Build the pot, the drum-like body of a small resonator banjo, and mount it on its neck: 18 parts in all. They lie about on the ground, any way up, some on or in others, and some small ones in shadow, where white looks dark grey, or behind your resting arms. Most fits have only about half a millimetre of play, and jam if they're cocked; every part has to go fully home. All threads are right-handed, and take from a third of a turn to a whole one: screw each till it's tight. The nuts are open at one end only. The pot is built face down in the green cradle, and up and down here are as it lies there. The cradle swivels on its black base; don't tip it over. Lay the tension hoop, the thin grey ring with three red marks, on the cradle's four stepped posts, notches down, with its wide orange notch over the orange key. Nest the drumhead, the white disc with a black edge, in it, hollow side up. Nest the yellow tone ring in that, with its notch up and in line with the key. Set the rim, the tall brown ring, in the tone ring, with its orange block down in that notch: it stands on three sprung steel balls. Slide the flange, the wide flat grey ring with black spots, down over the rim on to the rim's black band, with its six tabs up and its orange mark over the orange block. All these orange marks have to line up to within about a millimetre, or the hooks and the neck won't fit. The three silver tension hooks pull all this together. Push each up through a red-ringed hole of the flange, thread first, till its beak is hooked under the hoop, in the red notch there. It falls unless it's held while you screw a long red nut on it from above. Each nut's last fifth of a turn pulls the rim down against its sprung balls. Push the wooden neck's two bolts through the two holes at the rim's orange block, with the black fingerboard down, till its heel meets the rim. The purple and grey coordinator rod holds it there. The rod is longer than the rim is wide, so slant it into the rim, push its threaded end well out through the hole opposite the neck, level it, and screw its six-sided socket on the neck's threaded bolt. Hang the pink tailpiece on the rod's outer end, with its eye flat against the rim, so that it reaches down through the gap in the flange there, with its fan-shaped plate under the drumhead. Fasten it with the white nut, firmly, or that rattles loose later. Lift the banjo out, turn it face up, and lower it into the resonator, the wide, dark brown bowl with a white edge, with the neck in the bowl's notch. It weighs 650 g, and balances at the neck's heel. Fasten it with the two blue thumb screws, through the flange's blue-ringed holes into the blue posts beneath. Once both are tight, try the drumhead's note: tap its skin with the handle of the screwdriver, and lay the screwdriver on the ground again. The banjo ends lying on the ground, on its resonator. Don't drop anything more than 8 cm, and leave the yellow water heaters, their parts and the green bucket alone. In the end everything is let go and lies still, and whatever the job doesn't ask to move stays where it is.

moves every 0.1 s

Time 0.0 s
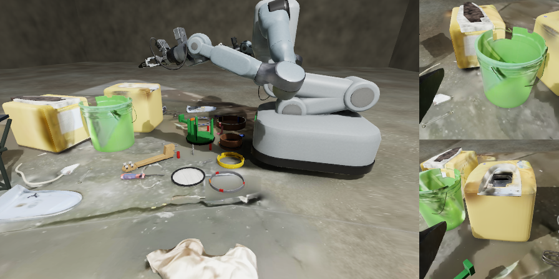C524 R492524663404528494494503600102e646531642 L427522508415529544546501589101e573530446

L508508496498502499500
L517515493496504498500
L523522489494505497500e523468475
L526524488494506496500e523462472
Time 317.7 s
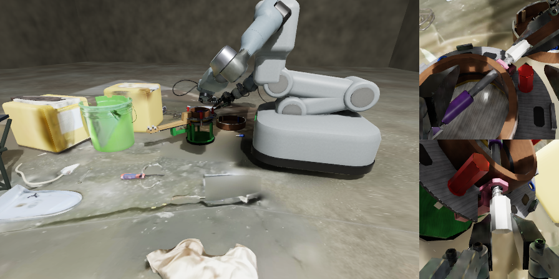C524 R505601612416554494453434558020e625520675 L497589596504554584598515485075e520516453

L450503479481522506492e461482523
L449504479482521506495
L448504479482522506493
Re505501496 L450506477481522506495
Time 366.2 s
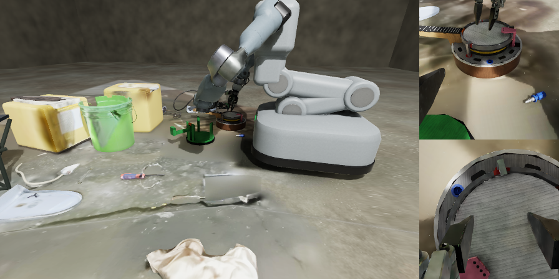C524 R539619657471594481455504589054e607475698 L520591589535534587593500463100e520516453

R526504482498470507500
R526503483499470506500
R526503483499469505500
R523503483499469505500
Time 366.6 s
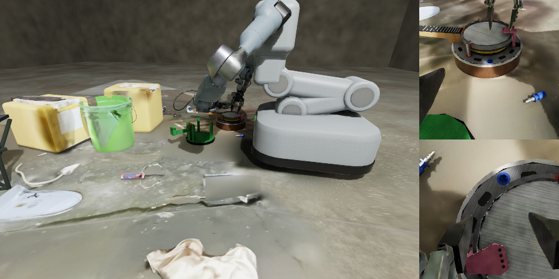C524 R549620649474591467420499560056e608473698 L520591589535534587593500463100e520516453

R522503484499469504500
R522503483499469503500
R521503483500468504500
R518503483500468505500
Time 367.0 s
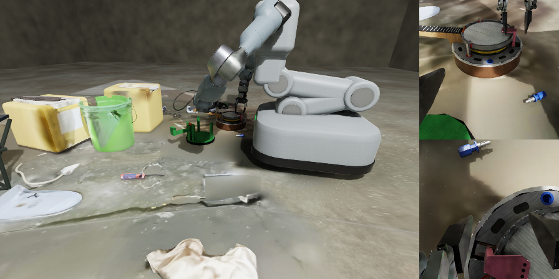C524 R558621642487589456402494517056e606475698 L519591589535534587593500463100e520516453

R517503482500469504500
R511506481501469503500
R507507479502468504500
R499509477503468504500e490528498
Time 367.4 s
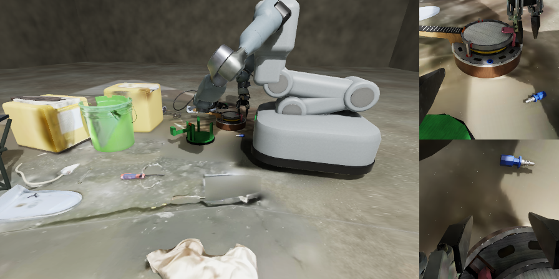C524 R563623635501590455403489477056e603480698 L519591589535534587593500463100e520516453

R496510477504468504500e488532496
R494511475503469504500
R496511476504469504500
R495512477505468505500
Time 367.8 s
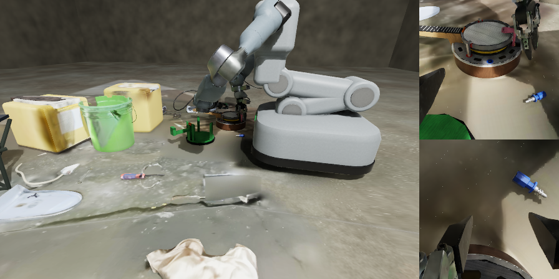C524 R561629625516593467429488431056e595495696 L519591589535534587593500463100e520516453

R496511476505468505500
R496511476507469505500
R496512476508469506500
R498511474507469506500e478537481
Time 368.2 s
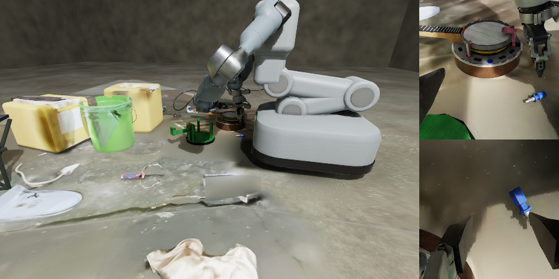C524 R560634616519597485468492406056e585509690 L519591589535534587593500463100e520516453

R499511476507469505500e480537478
R499510478506472505500
R499510480506475505500
R501506491504486502500
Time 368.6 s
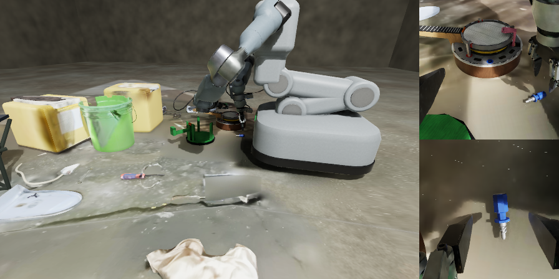C524 R559637608515599500504499400056e578520683 L519591589535534587593500463100e520516453

R501502496501496500500
R498501505
R499501504
R499500503
R499500503
R499500503
R499500503
R499500503
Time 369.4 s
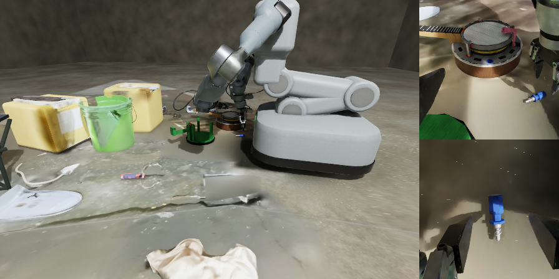C524 R559638607515599500506500400056e577521682 L519591589535534587593500463100e520516453

R499500503
hold
hold
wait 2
R502512501500499501482
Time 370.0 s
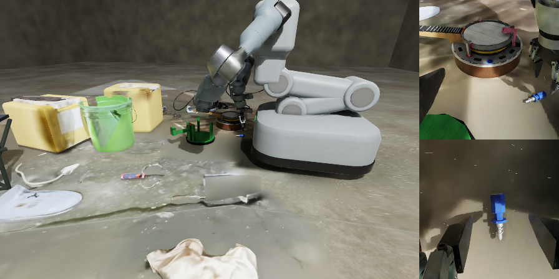C524 R559638608515599501506500400056e577521682 L519591589535534587593500463100e520516453

R505524501500498501482
R508527500500499500487
R506524500
R503519500
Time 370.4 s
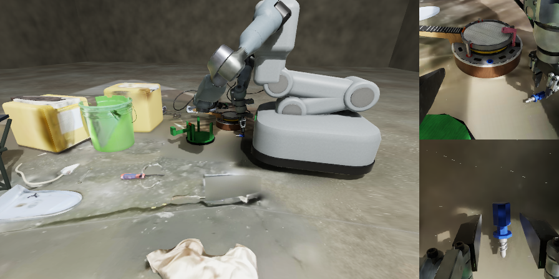C524 R560647609514599501507500400039e577524679 L519591589535534587593500463100e520516453

R503516499
R503510499499500500462
R502504499499500500462
R501501500500500500472
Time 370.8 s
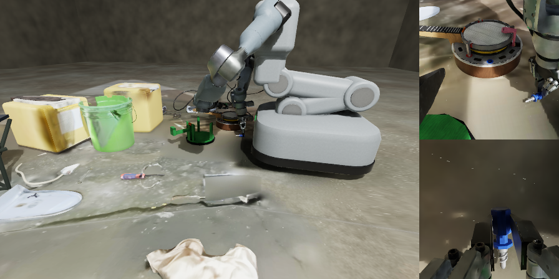C524 R561650608514599500507499400017e577525678 L519591589535534587593500463100e520516453

R501501500500500500484
R501501499500500500484
R501500499500500500484
R501494499
R500488499
R499484498
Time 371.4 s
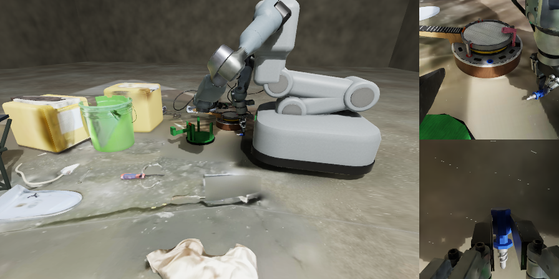C524 R562648609514599501507500400017e577524679 L519591589535534587593500463100e520516453

R498484498
R499490498
R499496498
hold
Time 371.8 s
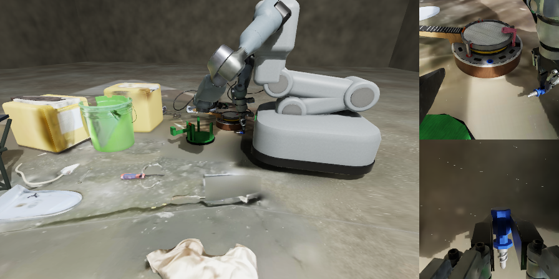C524 R561644608514599500507499400017e577523680 L519591589535534587593500463100e520516453

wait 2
R487500504500504500490
R475500508500508501490
R463501513501510502490
R463501513500511501490
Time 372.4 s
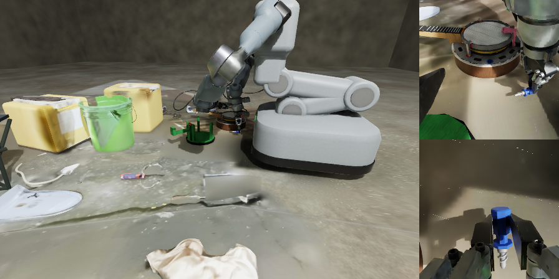C524 R552644611514599499496499400017e576522681 L519591589535534587593500463100e520516453

R464501511500510501490
R464501510500510501490
R464501510500511501490
R464501511500510501490
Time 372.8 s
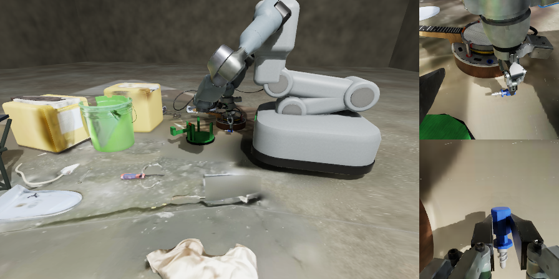C524 R539644615513599497482499402017e573522680 L519591589535534587593500463100e520516453

R464501511500510501490
R463502511500511501490
R465502511501510501490
R466501511501510501490
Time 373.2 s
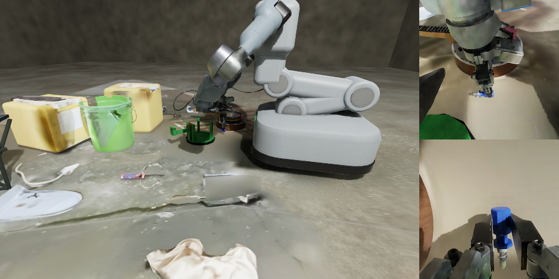C524 R526644619512599495468499405017e569522679 L519591589535534587593500463100e520516453

R468501510500510501490
R471501510500509501490
R477501508500507501490
R483504505500505501490
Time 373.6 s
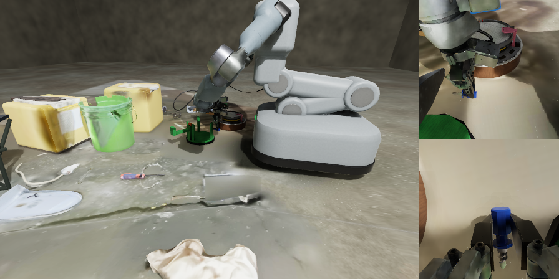C524 R516645622510599494458499409017e566523677 L519591589535534587593500463100e520516453

R487507503500503500490
R491508501500503500490
R492507501
R494506502500502500490
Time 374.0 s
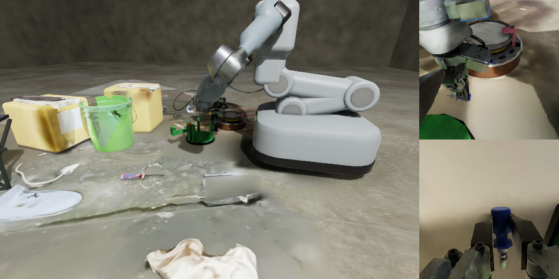C524 R513647623510599494455499411018e564524675 L519591589535534587593500463100e520516453

R496507501
R498508499
R499508499
R501506499
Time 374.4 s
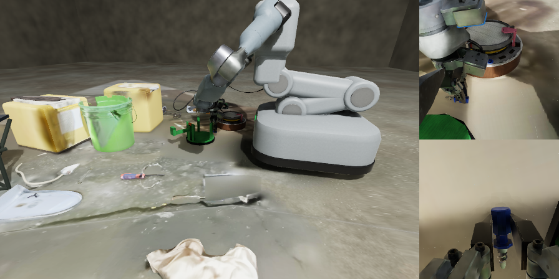C524 R511649623510599494454499411018e563525674 L519591589535534587593500463100e520516453

R502504500
R501502499
R501502499500500500517
R501502498500500500517
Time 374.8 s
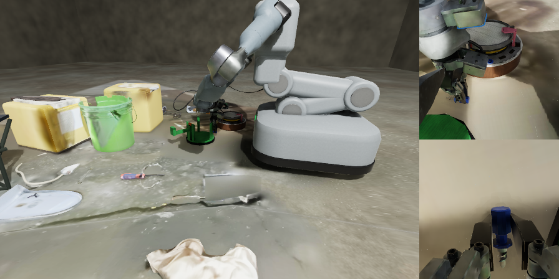C524 R511650623510599494454499411023e563525674 L519591589535534587593500463100e520516453

R501502499500500500515
R501501499500500500505
hold
hold
R501501499
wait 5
R500497500504500508500
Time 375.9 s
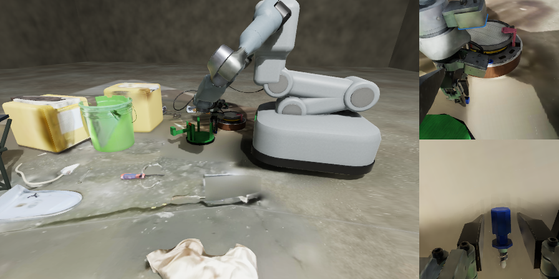C524 R511650624508600495454499411033e564525674 L519591589535534587593500463100e520516453

R499493500508500515500
R506493495509499518500
R505494494510499520500
R508498495510499520500
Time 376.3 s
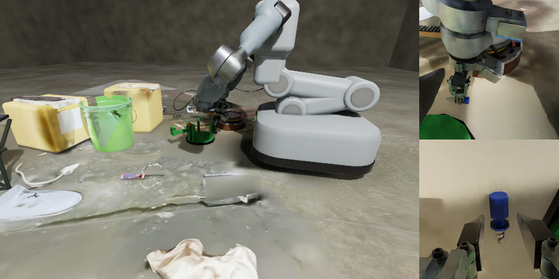C524 R509647624479597510454499411033e572526676 L519591589535534587593500463100e520516453

R509501496510499520500
R509502497511499519500
R509503497511499519500
R507505496509500517500e516520483
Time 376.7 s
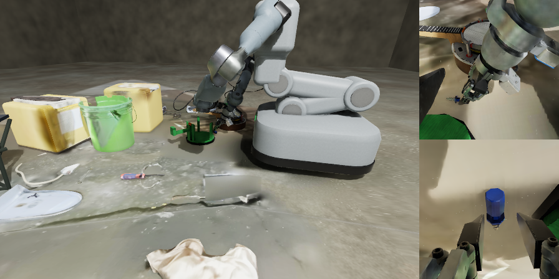C524 R509646623450583523456499410033e578531673 L519591589535534587593500463100e520516453

R509509500508500514500e518521481
R506511502506501510500
R505512503504501506500
R502507504503500502500
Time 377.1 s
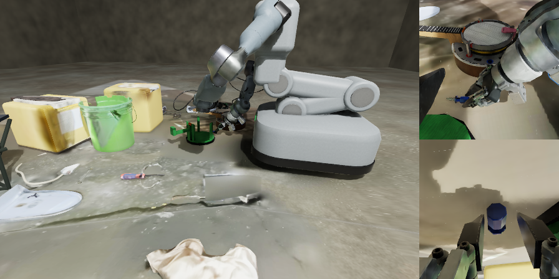C524 R510649623439574529455498410033e582537667 L519591589535534587593500463100e520516453

R502504503e506503497
R500501502501500500467e506502499
R500501502500501500467
R500500502500501500477
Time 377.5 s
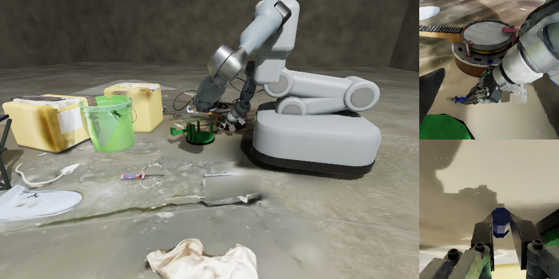C524 R511650623439574530456500410017e583538666 L519591589535534587593500463100e520516453

R499500502500500500484
R500500501500500500484
R500500501500500500484
R500493502
R500485502
R499476502
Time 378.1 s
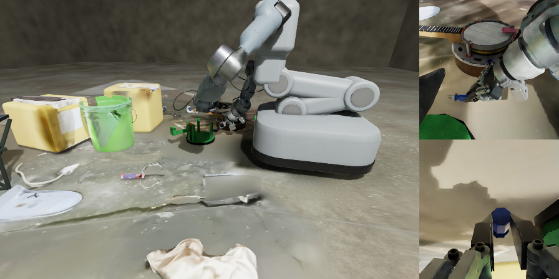C524 R511646624440574530455499410017e584537668 L519591589535534587593500463100e520516453

R498470501e512492511
R498480500e511496506
R500493500
R501500502
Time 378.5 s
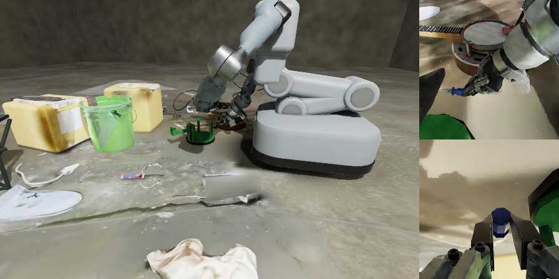C524 R511640623439574529456499410017e587535670 L519591589535534587593500463100e520516453

R500500503
R500500503
R500500503
R500500503
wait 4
R507494495492506497490
R514487490484511493490
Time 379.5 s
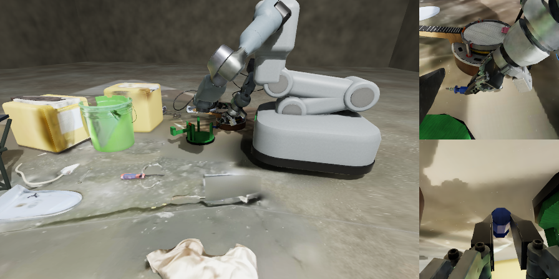C524 R513640624442577529453498412017e587534671 L519591589535534587593500463100e520516453

R515478483478514492490
R516474481475516492490e524483516
R517473480474517492490e528481515
R518474481474518492490
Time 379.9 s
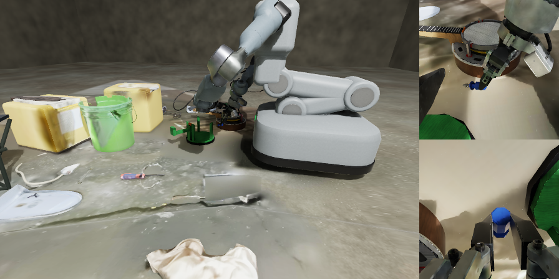C524 R523631616462592508430477433017e596526679 L519591589535534587593500463100e520516453

R517474483474518492490
R516474486475517492490
R513478498476517491490
R510481507475517491490
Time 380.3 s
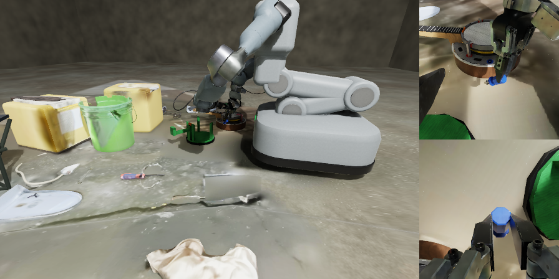C524 R530623610474595484414470460017e604516686 L519591589535534587593500463100e520516453

R505486523476518492490e522459517 L503507510500502500500
R504491533477518491490e518461514 L505515520499505501500
R503495541478518490490 L507521528498507501500
R502496543478518491490 L505524529498506501500
